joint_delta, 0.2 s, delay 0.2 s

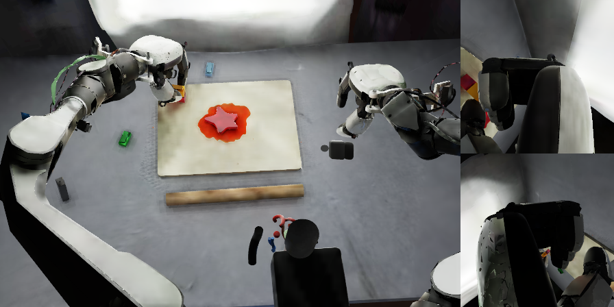R joints -39 -52 48 71 36 -104, 434 -172 90, 9 74 -67, -99 14 1, 44, tips 43 107 70, 44 38 76, 27 74 5, 42 71 -8, 54 69 -23. L joints 37 -78 106 58 -25 -16, 544 160 45, -17 -29 -94, 94 -33 -6, 14, tips 4 -86 78, 2 -44 79, 20 -69 19, 39 -66 14, 58 -65 9. Camera -102 93 1013, 45 -3 -89, -7 -100 0

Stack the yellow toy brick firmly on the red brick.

R500500500500500500505t500499500i500501500 L495482528580497416486t500500500i500500500
